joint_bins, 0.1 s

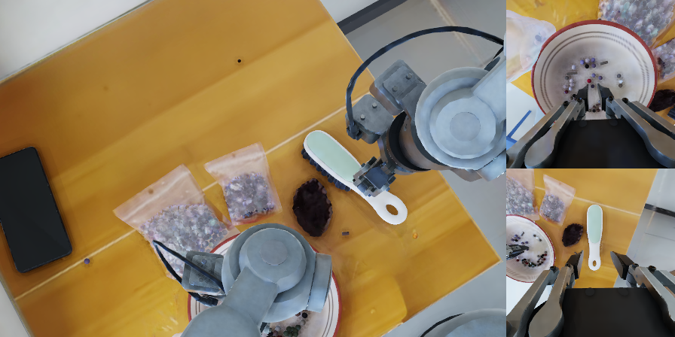R joints 38 36 -104 128 147 0 57, 324 -186 109, 15 -1 -99, -9 -100 0, 53. L joints 0 -62 69 -103 -152 -19 -75, 336 33 22, 0 0 -100, 48 -88 0, 16. Camera 256 143 1139, 18 -22 -96, -77 -63 0

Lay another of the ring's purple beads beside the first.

128 128 128 128 128 128 128 138 128 128 128 128 128 128 128 19
